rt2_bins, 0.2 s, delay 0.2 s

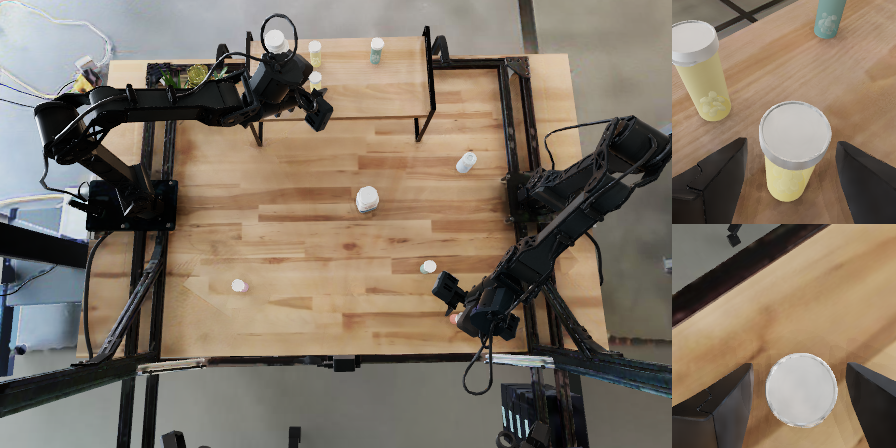R -278 -256 39, -41 29 -87, 58 82 0, 47. L 217 52 183, 57 -59 -58, -72 -70 0, 44. Camera -261 15 983, 21 0 -98, -2 -100 0

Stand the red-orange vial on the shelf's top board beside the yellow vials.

0 128 127 128 128 128 128 224 128 129 128 129 128 127 104
